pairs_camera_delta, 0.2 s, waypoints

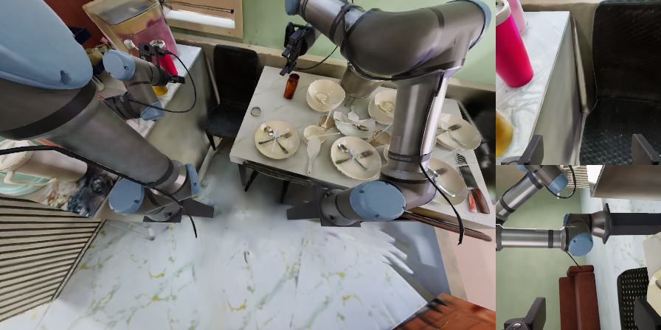R 144 -411 573, -63 77 -11, 13 24 96, 79. L -357 -419 678, 7 -44 89, 99 15 0, 79. Camera 648, -1 -38 -92

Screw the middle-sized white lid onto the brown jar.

R: position x=+0 y=+0 z=+0 rotation rx=-0.1 ry=-0.1 rz=+0.0 grip=+1 | L: position x=+16 y=+1 z=+0 rotation rx=-1.6 ry=-0.2 rz=+1.0 grip=+1
